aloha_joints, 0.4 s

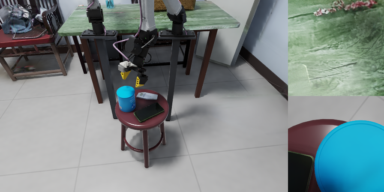R joints 140 130 38 36 0 1, -283 13 -116, -42 36 -83, 66 75 0, 94. L joints 12 77 97 -82 7 11, 280 268 314, 47 -2 -88, -2 -100 1, 94. Camera -982 -116 427, 73 7 -68, 7 -100 -2
[0.208, 1.348, 1.693, -1.436, 0.115, 0.192, 1.00, 2.437, 2.270, 0.662, 0.626, 0.004, 0.009, 1.00]

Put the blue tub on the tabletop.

[0.208, 1.348, 1.693, -1.436, 0.115, 0.192, 1.00, 2.398, 2.506, 0.537, 1.087, -0.008, -0.004, 1.00]
